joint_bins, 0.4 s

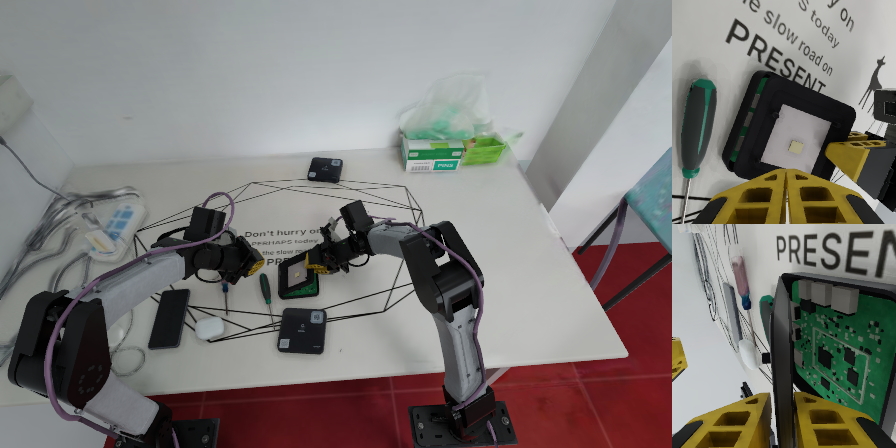R joints 24 123 78 -14 -54 38, 373 1 68, -5 87 -49, 0 -50 -87, 12. L joints -18 94 62 -25 24 -59, 360 124 117, 36 -54 -76, 43 -63 64, 0. Camera -124 -65 846, 63 -1 -77, -5 -100 -3

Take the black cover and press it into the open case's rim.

129 131 129 130 127 129 0 128 128 128 128 128 128 0
